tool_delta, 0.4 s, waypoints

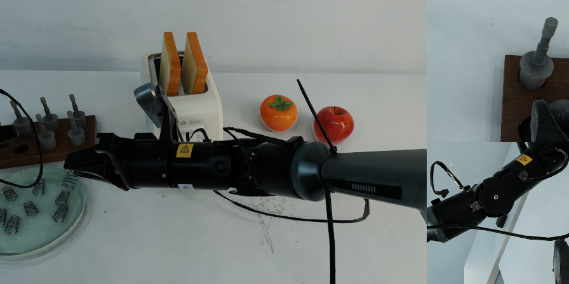R -164 334 317, -97 17 15, 21 90 39, 14. L -404 434 480, -22 59 78, 96 0 27, 26. Camera 507, 1 68 73, 100 -2 0

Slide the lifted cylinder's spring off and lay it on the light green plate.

R500500500500500500497 L494494506499500501474
